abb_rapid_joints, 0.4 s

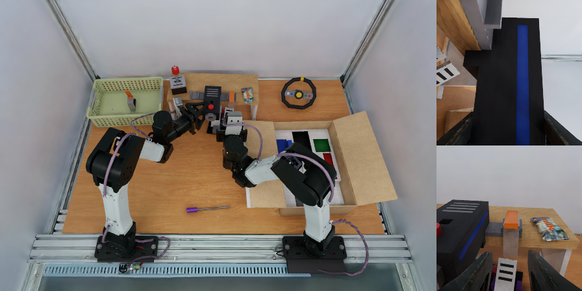R joints 49 112 49 65 49 -3, 407 -39 185, 100 -2 2, -2 -100 2, 30. L joints -20 114 49 65 29 -90, 447 52 172, 66 -76 0, 0 0 100, 46. Camera -167 3 961, 50 0 -86, 0 -100 0
T_ROB_R: MoveAbsJ [48.7,112.3,49.1,65.1,49.4,-2.7], vmax, fine, tool0;
T_ROB_R: g_MoveTo 30.3;
T_ROB_L: MoveAbsJ [-20.4,113.6,48.8,64.8,28.6,-90.2], vmax, fine, tool0;
T_ROB_L: g_MoveTo 46.4;

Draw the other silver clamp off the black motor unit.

T_ROB_R: MoveAbsJ [44.8,116.0,56.2,62.0,46.5,-2.8], vmax, fine, tool0;
T_ROB_R: g_MoveTo 29.8;
T_ROB_L: g_MoveTo 30.4;
